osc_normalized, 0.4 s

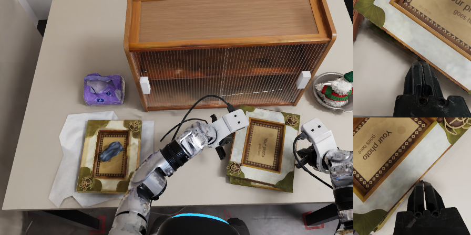R 321 -256 43, 44 32 -84, 64 -77 4, 0. L 352 -64 33, 29 -52 -80, -89 -45 -3, 0. Camera 2 5 860, 44 10 -89, 11 -99 -6

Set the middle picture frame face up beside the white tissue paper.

[-0.011, 0.009, 0.156, -0.002, 0.003, -0.004, 1.00, -0.008, -0.013, 0.153, -0.004, -0.004, 0.003, 1.00]
